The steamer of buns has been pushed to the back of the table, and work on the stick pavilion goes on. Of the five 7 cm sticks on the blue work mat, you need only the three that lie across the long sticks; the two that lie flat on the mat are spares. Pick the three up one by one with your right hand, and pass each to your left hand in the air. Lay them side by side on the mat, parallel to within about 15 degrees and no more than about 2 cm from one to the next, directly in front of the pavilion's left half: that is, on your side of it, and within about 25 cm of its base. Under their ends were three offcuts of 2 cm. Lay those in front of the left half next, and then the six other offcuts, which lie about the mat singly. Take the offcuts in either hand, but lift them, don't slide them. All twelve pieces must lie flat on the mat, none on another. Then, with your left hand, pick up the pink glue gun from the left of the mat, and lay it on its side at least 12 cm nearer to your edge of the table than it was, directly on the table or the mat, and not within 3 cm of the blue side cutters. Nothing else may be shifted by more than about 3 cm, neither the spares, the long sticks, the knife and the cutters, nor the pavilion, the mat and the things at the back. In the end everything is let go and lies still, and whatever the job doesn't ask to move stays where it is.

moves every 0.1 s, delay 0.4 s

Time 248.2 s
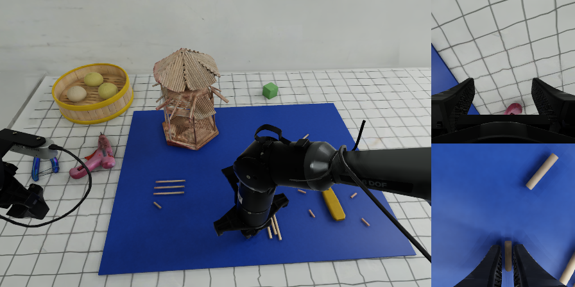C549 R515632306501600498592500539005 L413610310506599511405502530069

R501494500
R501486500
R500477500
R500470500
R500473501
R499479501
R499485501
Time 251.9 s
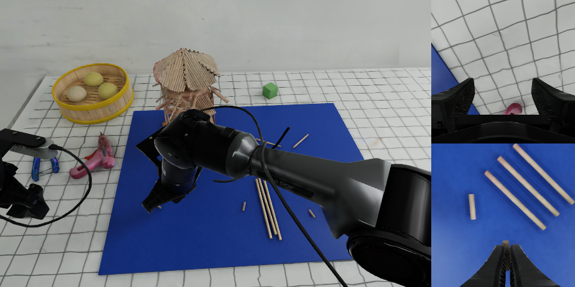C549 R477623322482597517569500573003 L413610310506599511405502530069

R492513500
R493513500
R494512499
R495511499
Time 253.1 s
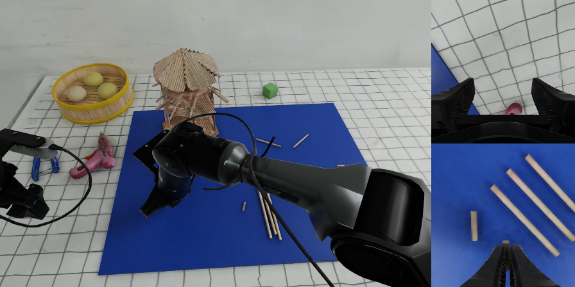C549 R474629324480596518566499575003 L413610310506599511405502530069

hold
hold
hold
R499499500500500500514
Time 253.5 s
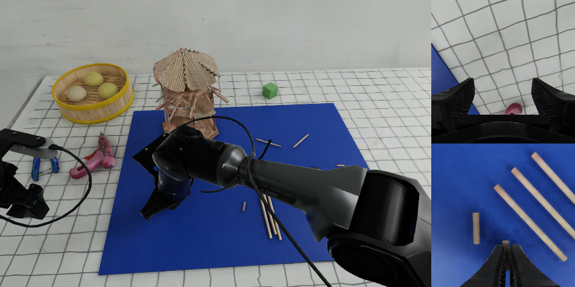C549 R474631323479596518565500576003 L413610310506599511405502530069

R499499500500500500508
hold
hold
hold
hold
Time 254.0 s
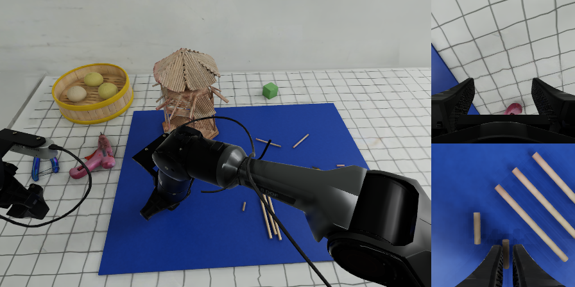C549 R473631323479596518565500576012 L413610310506599511405502530069

hold
R502491500500501499500
R504481499
R514477499498510498500
R524476498496517498500
R530481499495524498512
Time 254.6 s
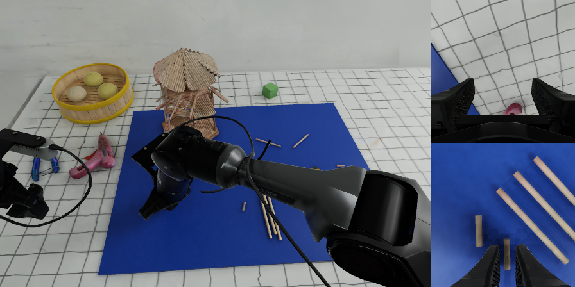C549 R473630323479596518565500576010 L413610310506599511405502530069

R535489500494525497512
R539497502494526496506
R541500503494527496500
R540500503494527497500
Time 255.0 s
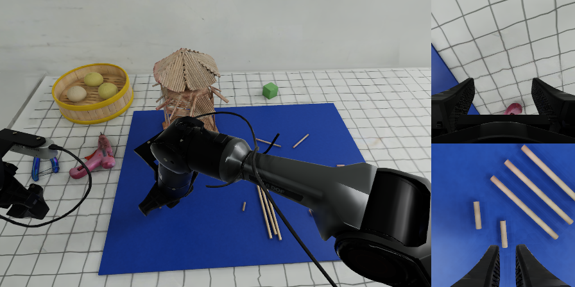C549 R476625322482597516572502569013 L413610310506599511405502530069

R539500503494527498500
R538500503494527499500
R537500502494527499500
R536500500493527500500
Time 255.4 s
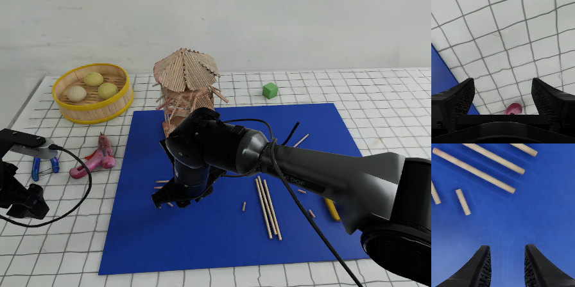C549 R487625321490599512590504543022 L413610310506599511405502530069

R534500499493526501500
R524499500496518502500
R520498501497516502500
R517498502498515503500
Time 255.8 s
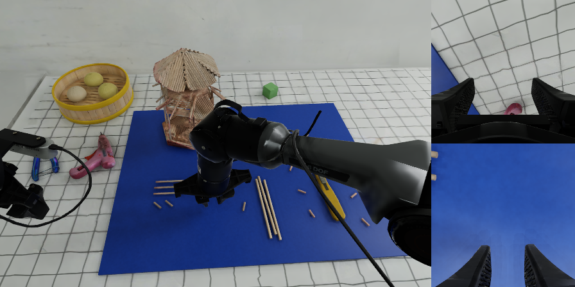C549 R498626321495600508598503519022 L413610310506599511405502530069

R517498502498515503500
R516498502498513502500
R511498502499509502500
R509498502500508502500
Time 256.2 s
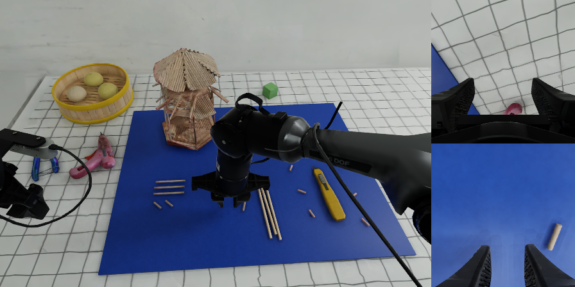C549 R505626320497600503600503498022 L413610310506599511405502530069

R509498502500508502500
R511498503499509502500
R512497503499509502500
R512497502499509502500
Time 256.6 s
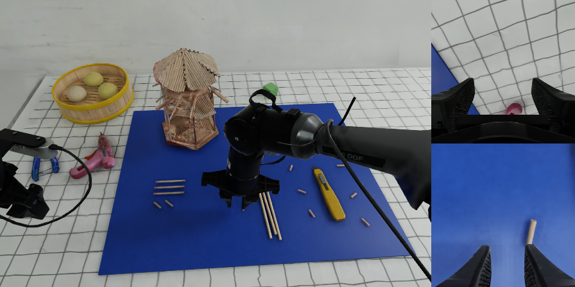C549 R509627320496600501599504486022 L413610310506599511405502530069

R508497502500506501500
R505497502500504501500
R503497502501503501500
R503497502
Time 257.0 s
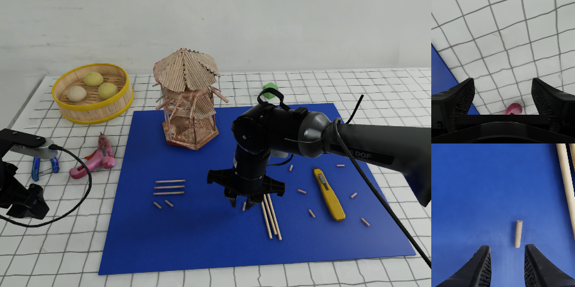C549 R512627320494600499597505478022 L413610310506599511405502530069

R504497502
R503497502
R503498502
R502499502
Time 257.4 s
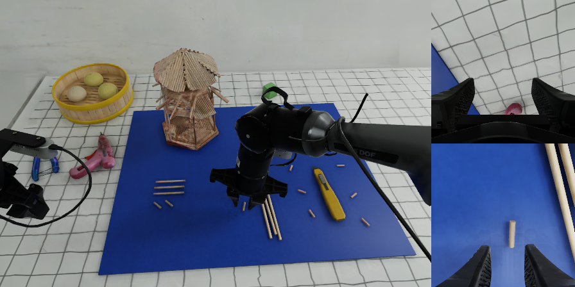C549 R513627320494600499597505476022 L413610310506599511405502530069

hold
hold
hold
hold
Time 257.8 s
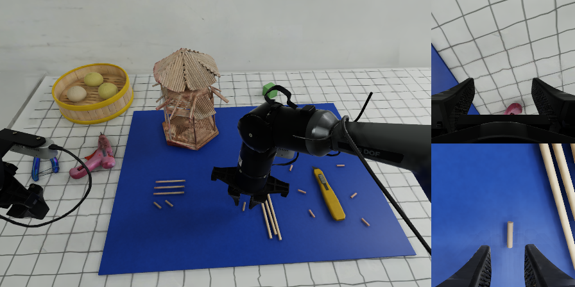C549 R513626320493600500597506475022 L413610310506599511405502530069

R500508502
R500515503
R500520503
R501523501
R501519500
R501513499
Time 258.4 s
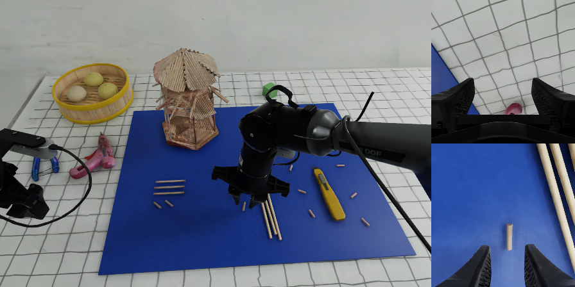C549 R513627321493600501596507474022 L413610310506599511405502530069

R500508499
R500507499
R501507499
R501507498
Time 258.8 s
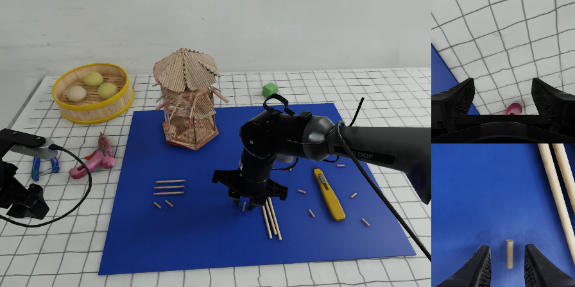C549 R514631322492600501596508473022 L413610310506599511405502530069

R500505499
R500503499
R500502499499499500478
R500502499499499500478
